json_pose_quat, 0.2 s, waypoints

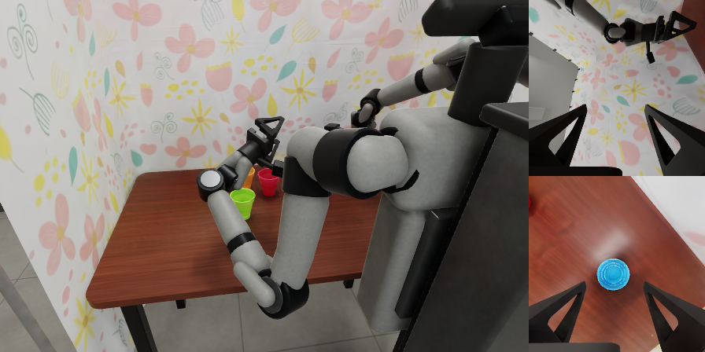R 538 -80 93, 24 21 -95, 70 -71 2, 89. L 389 187 281, 60 -76 27, 44 3 -90, 88. Camera -353 330 586, 85 -12 -51, -14 -99 0
{"right": {"position": [0.538, -0.080, 0.093], "rotation": [0.054, -0.913, -0.375, -0.153], "gripper": 0.089}, "left": {"position": [0.389, 0.187, 0.281], "rotation": [0.396, -0.088, 0.598, -0.691], "gripper": 0.088}}

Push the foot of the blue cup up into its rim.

{"done": true}
